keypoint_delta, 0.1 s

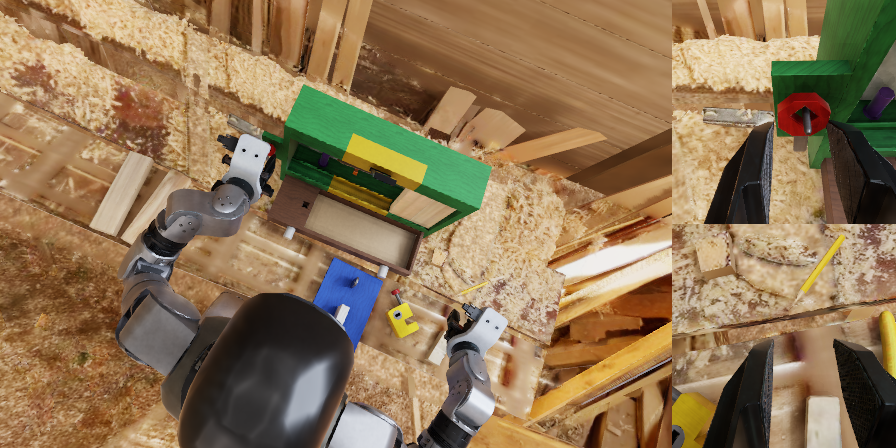R 389 780 3, 35 75 57, 83 4 -55, 32. L -16 680 291, 32 51 80, 93 0 -37, 28. Camera 857, 16 96 23, 99 -16 0

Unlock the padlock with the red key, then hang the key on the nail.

R499504525534503483514502473 L500500500475500510526501490
